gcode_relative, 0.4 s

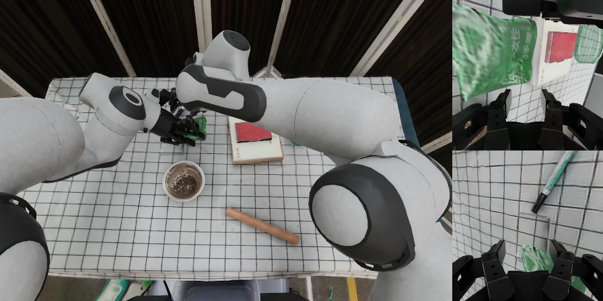R 655 91 116, -3 49 -87, 5 -87 -49, 58. L 552 50 118, -9 -69 -72, 12 -72 68, 40. Camera 218 -32 838, 38 -2 -93, -2 -100 1

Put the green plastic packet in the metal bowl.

T1 G91 G1 X-49.1 Y7.7 Z-1.1 A-2.0 B1.5 C-0.1 S58.3
T2 G91 G1 X-48.5 Y8.0 Z3.0 A-1.8 B1.7 C0.2 S39.6
